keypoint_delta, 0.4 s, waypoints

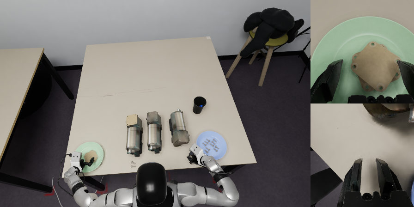R 180 1119 316, -49 76 42, 68 4 73, 20. L -436 1133 318, 15 62 77, 98 -2 -19, 81. Camera 1174, -2 85 52, 100 2 0

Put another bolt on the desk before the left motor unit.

R650499505543502550551499523 L500500500505500499496500501
